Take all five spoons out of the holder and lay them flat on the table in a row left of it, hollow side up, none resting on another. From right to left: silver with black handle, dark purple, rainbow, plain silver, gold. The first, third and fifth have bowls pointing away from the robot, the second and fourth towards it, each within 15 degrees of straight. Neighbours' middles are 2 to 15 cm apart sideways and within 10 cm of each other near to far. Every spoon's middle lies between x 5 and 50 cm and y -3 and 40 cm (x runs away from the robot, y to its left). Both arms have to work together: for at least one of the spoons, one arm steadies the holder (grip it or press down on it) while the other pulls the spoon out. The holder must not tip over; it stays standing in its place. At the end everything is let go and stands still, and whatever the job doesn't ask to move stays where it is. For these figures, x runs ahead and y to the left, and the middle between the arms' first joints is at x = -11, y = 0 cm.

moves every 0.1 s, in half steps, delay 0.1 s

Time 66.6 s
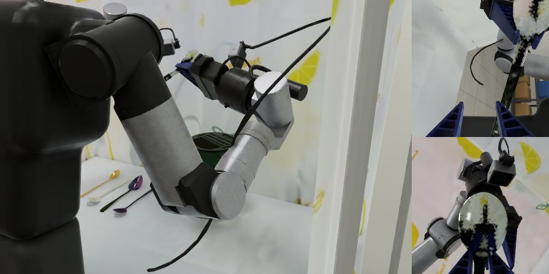C520 R481551516432480570532578554018e497588419 L468562518552539424486416448036e384540533

R485496482511484517490e493502505 L488452468491512486500
R486500484508486516490 L489454470491512486500
R493498492505492507490 L502480471495506491500
L513502472
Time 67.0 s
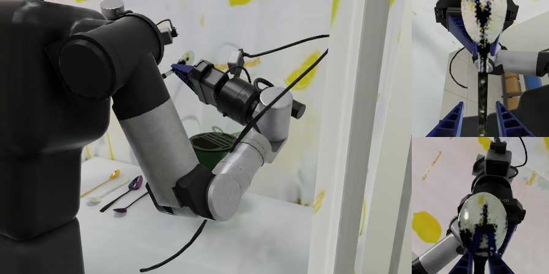C520 R478550513429469562520577561018e496588420 L467555512549530419475415454036e383541533

L514508475
L511508479e494500502
Re508496488 L509508484e494498502
Re510496488 L506508487
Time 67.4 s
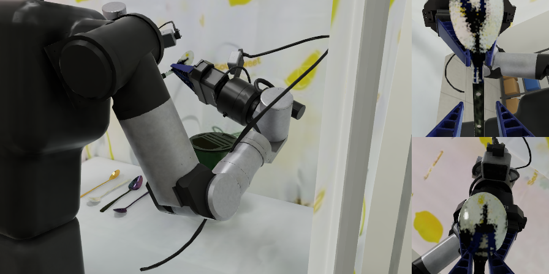C520 R478550513428469562520576562018e496588420 L470556507550530418475415454036e382542533

L507504489
L505504490
L505506490
L507506489
